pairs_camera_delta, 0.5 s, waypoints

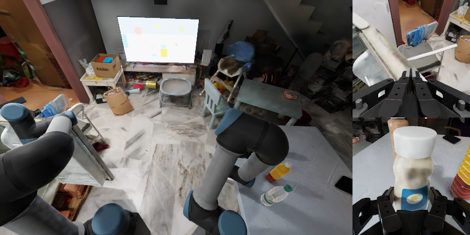R 490 230 965, 85 21 49, 21 71 -67, 57. L -819 1 851, -57 9 82, 67 -52 52, 1. Camera 1678, 3 -69 -72

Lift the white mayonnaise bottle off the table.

R: position x=-1 y=-18 z=-19 rotation rx=+0.1 ry=+0.2 rz=-0.2 grip=-40 | L: position x=+0 y=-29 z=+35 rotation rx=-0.4 ry=+0.3 rz=+0.4 grip=-1
